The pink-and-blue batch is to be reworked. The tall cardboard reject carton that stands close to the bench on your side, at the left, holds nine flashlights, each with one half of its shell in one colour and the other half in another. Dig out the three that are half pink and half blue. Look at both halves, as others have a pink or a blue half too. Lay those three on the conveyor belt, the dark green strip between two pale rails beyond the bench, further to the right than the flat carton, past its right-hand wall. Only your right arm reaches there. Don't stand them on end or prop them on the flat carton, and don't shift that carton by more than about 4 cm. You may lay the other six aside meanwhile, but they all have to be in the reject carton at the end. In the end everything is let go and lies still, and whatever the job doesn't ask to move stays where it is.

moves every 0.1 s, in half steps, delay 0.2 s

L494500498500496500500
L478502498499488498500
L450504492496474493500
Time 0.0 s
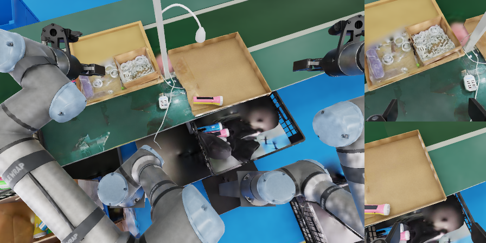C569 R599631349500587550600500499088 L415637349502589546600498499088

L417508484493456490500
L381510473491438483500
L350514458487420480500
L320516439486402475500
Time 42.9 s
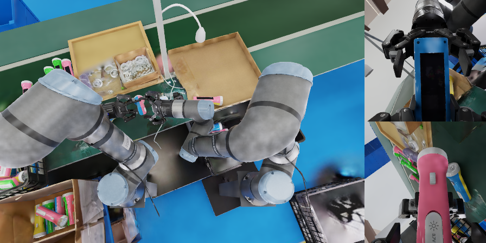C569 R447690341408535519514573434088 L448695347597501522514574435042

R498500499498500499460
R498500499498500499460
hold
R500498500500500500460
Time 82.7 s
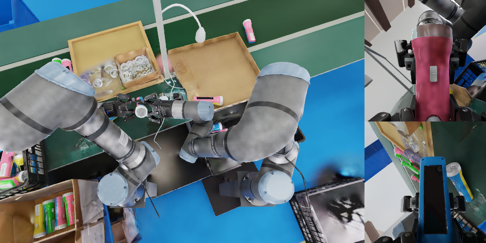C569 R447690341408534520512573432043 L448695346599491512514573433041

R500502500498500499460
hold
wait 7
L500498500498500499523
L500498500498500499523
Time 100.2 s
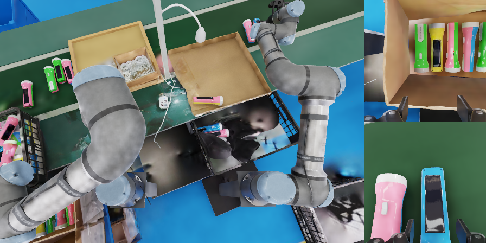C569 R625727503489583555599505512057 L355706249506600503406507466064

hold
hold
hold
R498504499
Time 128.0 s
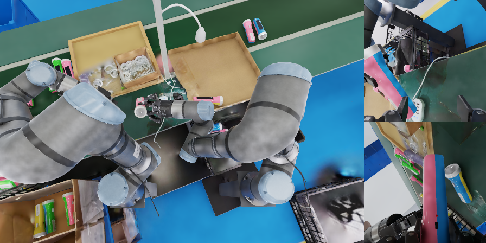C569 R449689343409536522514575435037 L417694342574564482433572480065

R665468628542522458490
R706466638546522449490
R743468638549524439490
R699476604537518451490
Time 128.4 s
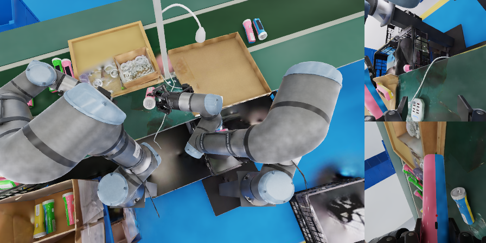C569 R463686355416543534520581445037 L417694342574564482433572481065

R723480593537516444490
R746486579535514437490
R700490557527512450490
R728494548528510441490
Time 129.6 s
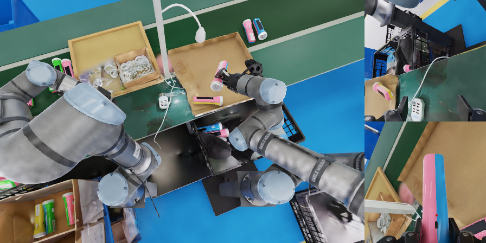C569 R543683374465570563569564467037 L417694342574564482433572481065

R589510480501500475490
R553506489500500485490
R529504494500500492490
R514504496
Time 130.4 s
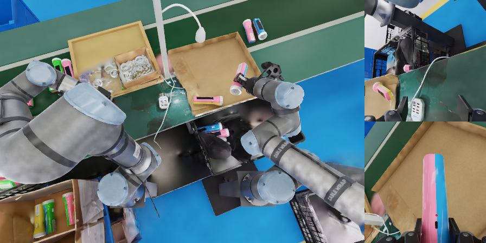C569 R560684371476573564578553468037 L417694342574564482433572480065

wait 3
R501500502
R498494514499500498490
R494484534499498496490
R489472559500496492490
R485462587501494490490
R481454613502492486490
R481448642503490484490
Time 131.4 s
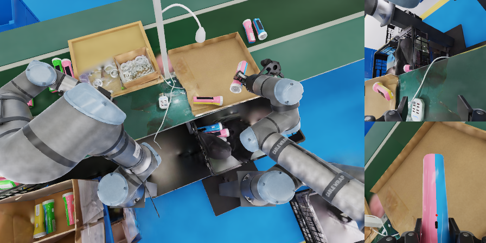C569 R559683376478574563580551469037 L417694342574564481433572480065

R486446669501488482490
R491448693502486478490
R501454717503484476490
R514466737503482476490
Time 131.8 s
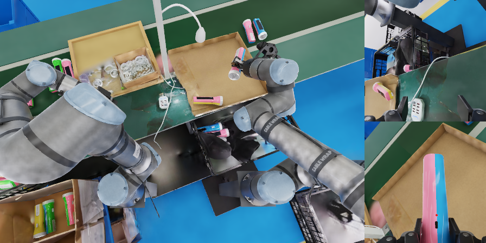C569 R557676393480575563585545473037 L417694342574564482433572480065

R527478756502482473490
R527488700502486480490
R540502710500486479490
R558518719500484477490
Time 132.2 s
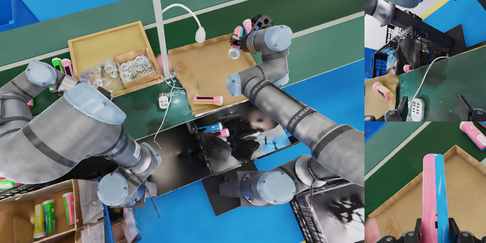C569 R559672421484577562591536479037 L417694342574564482433572480065

R579534742501482475490
R568532693499486481490
R587546701500484479490
R607564702500482479490
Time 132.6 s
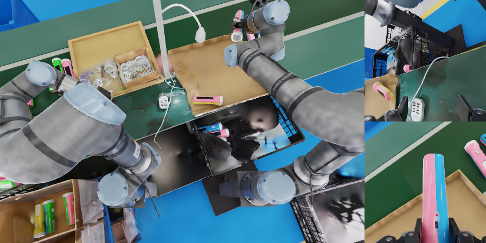C569 R566674447487578561595527485037 L417694342574564482433572480065

R632584716500480477490
R611572670499484481490
R630586667499484481490
R645600659500484479490
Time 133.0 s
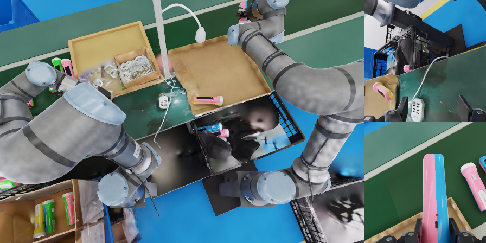C569 R580683474490579560598518493037 L417694342574564482433572480065

R668618660500482479490
R637598624499486483490
R648608614499486483490
R654616600499484483490
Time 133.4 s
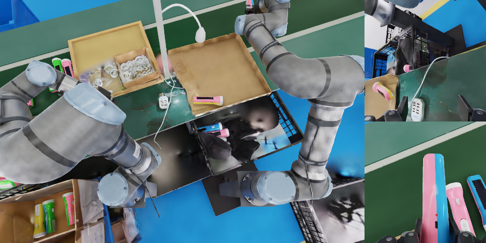C569 R596694490492580560599510499037 L417694342574564482433572480065

R669628593499484481490
R676636581499484481490
R674636568499484483490
R663630550498486485490
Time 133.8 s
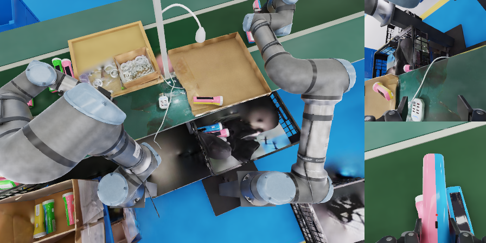C569 R615708502495581559600503505037 L417694342574564481433572480065

R646618537498486487490
R622602523499488489490
R598582514498490491490
R571560508500494494490
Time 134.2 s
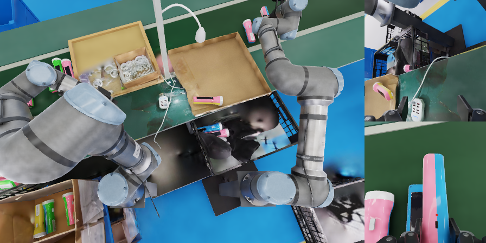C569 R634723508496582558599497511037 L417694342574564482433572480065

R544538505
R524522503
R512510501
R504504501
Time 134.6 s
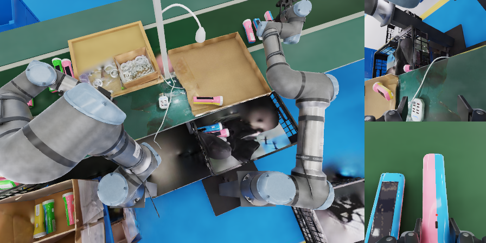C569 R642730509497582557599494513037 L417694342574564482433572480065

hold
hold
R498504501
R498506501
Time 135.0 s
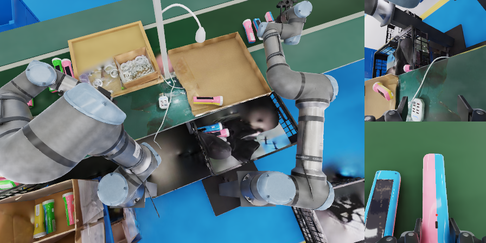C569 R643731509497582557599494514037 L417694342574564482433572480065

R498510501
R498510501
R498510499
R498510499
R498510499
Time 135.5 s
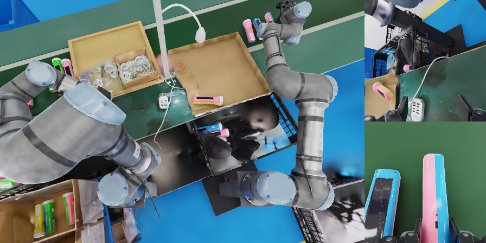C569 R643732509497582557599494514037 L417694342574564482433572480065

R498512499
R498512499
R498512499
R498510499
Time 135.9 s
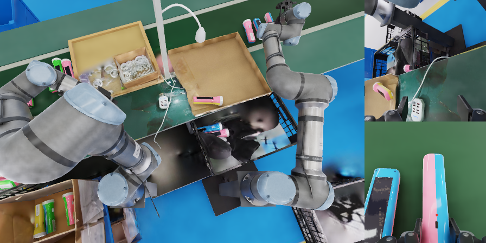C569 R643733509497582558599494514037 L417694342574564482433572480065

R498510499
R498510499
R498510499
R498510499
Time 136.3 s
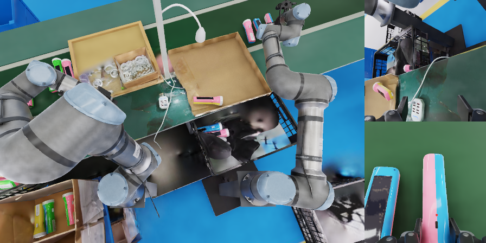C569 R643734509497582558599494514037 L417694342574564482433572480065

R498510499
R498510499
R498508499
R498508499
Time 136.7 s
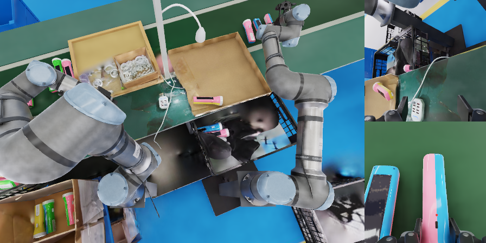C569 R643734509497582558599494514037 L417694342574564482433572480065

R498508499
R499508498
R499508498
R499508498
R499508498
R499508498
R499508498
R499508498
R499508498
R499508498
R499508498
R499506498498500499514
R499506498498500499514
R499504498498500499514
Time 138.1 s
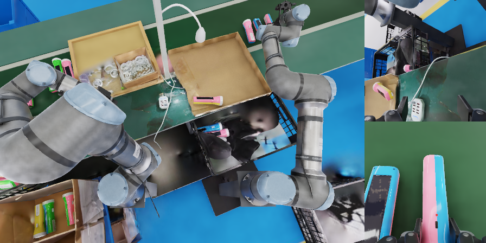C569 R643734510497581558599494514037 L417694342574564482433572480065

R499504498498500499514
R499490498500500500513
R498474499
R498462501
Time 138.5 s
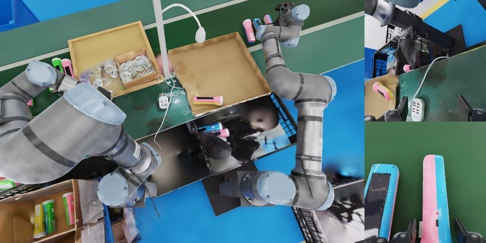C569 R643735509497582557599494514051 L417694342574564482433572480065

R498448501
R498446501
R498442501
R498450501
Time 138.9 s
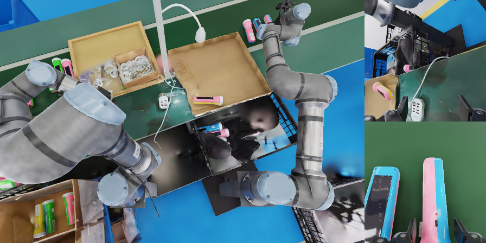C569 R643732509497582557599494514051 L417694342574564482433572480065

R497460503
R497470503
R497478503
R497484503
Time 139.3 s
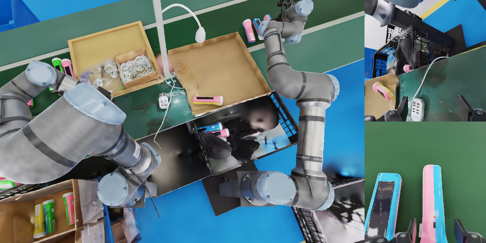C569 R643728509497582557599494514051 L417694342574564482433572480065

R498486501
R499488502
R499490502
R499492502
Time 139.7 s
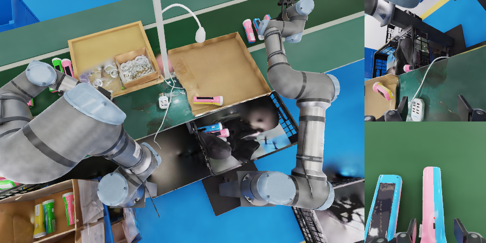C569 R643726509497582558599494514051 L417694342574564482433572480065

R499494502
R499494502
R499494502
R498496501
hold
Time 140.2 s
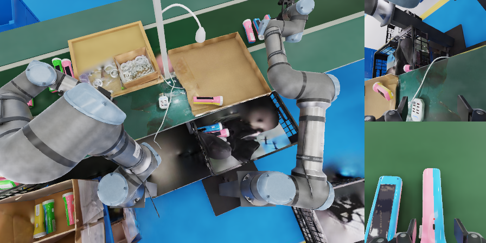C569 R643726509497582558599494514051 L417694342574564482433572480065

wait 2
R500488494
R502460478
R505426456
R508398431
R508388415
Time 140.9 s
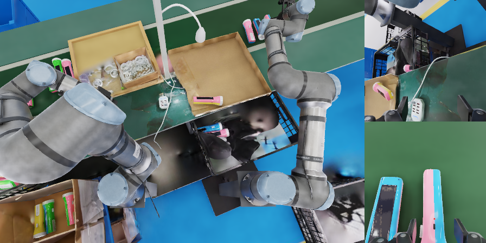C569 R643723508497582558599494514051 L417694342574564482433572480065

R507402419
R505430439
R504458459
R504478478
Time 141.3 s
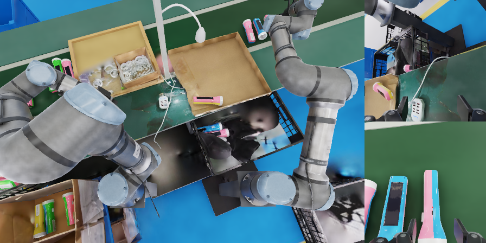C569 R643710498497581558599494514051 L417694342574564482433572480065

R503490488
R504494495
R503498497
hold
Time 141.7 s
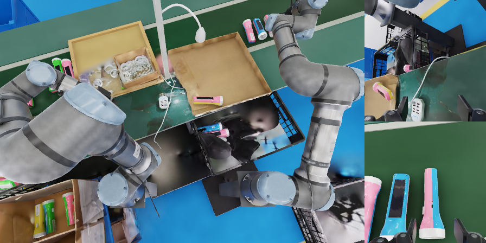C569 R643708496497581558599494514051 L417694342574564482433572480065

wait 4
L500504500502502501500
L495516496505506506500
L490534493511514512500
L481554488517522520500
L471574485525532528500
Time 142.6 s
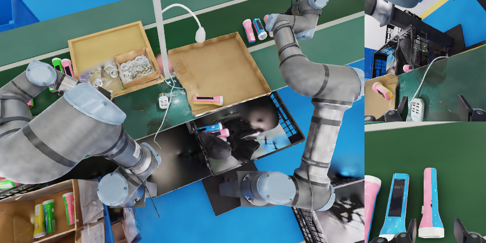C569 R644708496497581558599494514051 L417695342573565481432571482065

L461588484531540536500
L450600485535548544500
L442604485536554548500
L433604487537558552500
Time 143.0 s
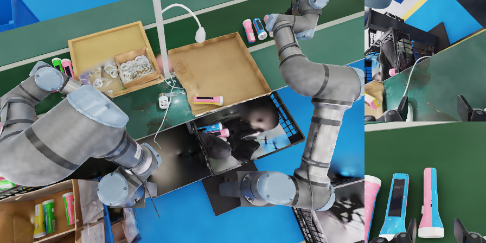C569 R644708496497581558599494514051 L413705340562576480423563499065

L428598489537560557500
L425588493535560558500
L424574496533558560500
L426560497529556558500
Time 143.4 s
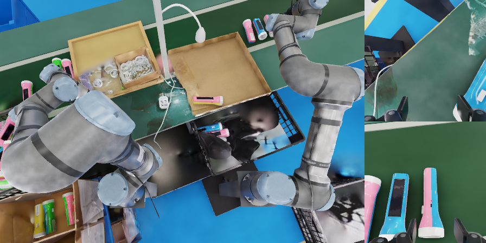C569 R644708496497581558599494514051 L405717339539590481414543528065

L430546498525552555500
L436532498522546552500
L446520499518540545500
L457510498514532537500
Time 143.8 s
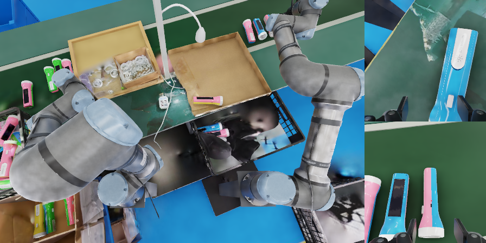C569 R644708496497581558599494514051 L396725338512598486416517551065

L469504499510522528500
L482502499505514518500
L490500499503508509500
L494500498503504505500
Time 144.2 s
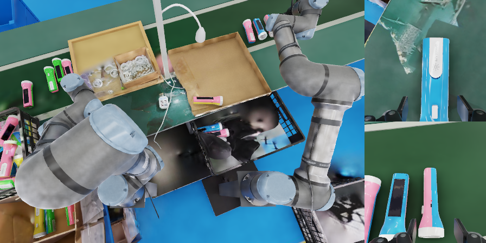C569 R644708496497581558599494514051 L391726338496600491421502562065

hold
hold
hold
L500506500
